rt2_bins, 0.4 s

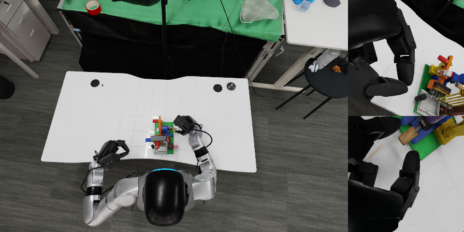R 311 -51 77, -17 72 -68, 97 -1 -26, 34, tips 3 64 134, 1 108 129, -42 45 65. L 170 194 164, -7 -70 -71, -98 18 -9, 0, tips 17 -83 121, 16 -87 126, -36 -43 61. Camera -3 -33 1091, 36 0 -93, -2 -100 0

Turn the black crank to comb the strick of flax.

0 127 133 123 128 128 128 176 128 128 128 128 128 128 128 128 128 128 128 128 128 128 128 255 128 128 128 128 128 128 128 128 128
